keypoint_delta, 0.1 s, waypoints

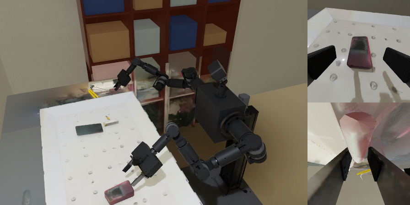R -327 1211 1989, -63 74 -22, 34 0 -94, 27. L -115 1021 867, -69 62 -38, -48 0 87, 86. Base. Head -17 40. Camera 1241, 0 56 83, 100 0 0

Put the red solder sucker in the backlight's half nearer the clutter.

R505480500503501493499501504 L500500500499500500499501500 B500500500 E500500
